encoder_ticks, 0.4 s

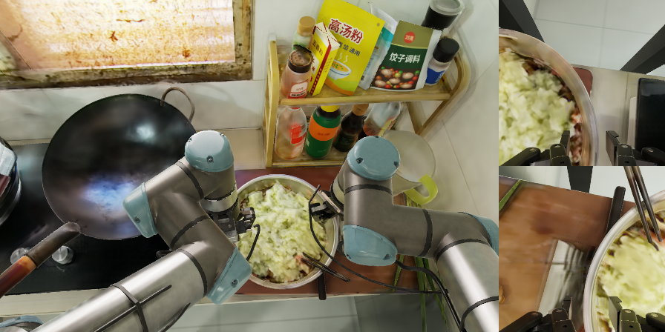R joints 80 -99 132 -123 -90 -18, 380 -238 125, 1 0 -100, -14 99 0, 44. L joints 39 -85 117 -116 -100 -59, 343 15 124, -21 -3 -98, -15 99 0, 44. Camera 134 -28 911, 45 -2 -90, -5 -100 0
2957,916,3548,653,1024,1843,44,2488,1083,3376,732,906,1376,44

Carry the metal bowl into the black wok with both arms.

2958,921,3554,645,1024,1843,0,2489,1088,3385,717,905,1377,0
